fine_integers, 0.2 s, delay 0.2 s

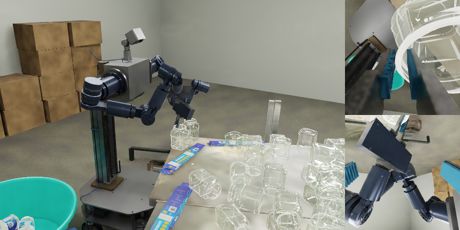R 340 -17 364, -24 73 -64, -95 -31 0, 92. L 287 109 145, -33 -17 -93, 81 -56 -19, 14. Camera 918 -1671 909, -33 88 -34, 94 35 0
33965,-1723,36409,-19921,14498,9393,9200,28718,10885,14476,-26973,-14726,5878,1350

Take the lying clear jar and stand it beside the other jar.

33960,-1724,36402,-19921,14498,9396,9200,29265,11174,15972,-26973,-14722,5899,2592
